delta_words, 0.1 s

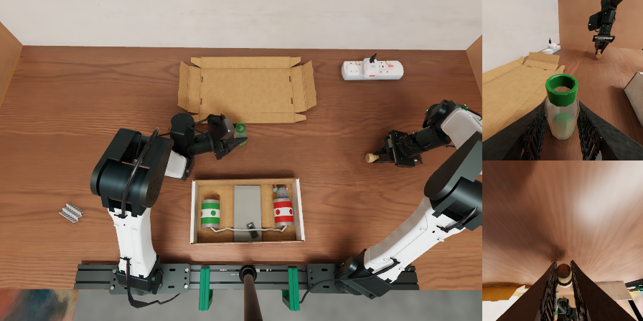R 426 765 272, -38 93 0, 1 1 -100, 20. L 10 726 334, 91 21 35, 36 -1 -93, 40. Camera 790, 1 95 32, 100 -1 0

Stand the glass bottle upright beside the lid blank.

R down 7 close 12 L left 1 down 16 near 2 tipnear 1 close 13
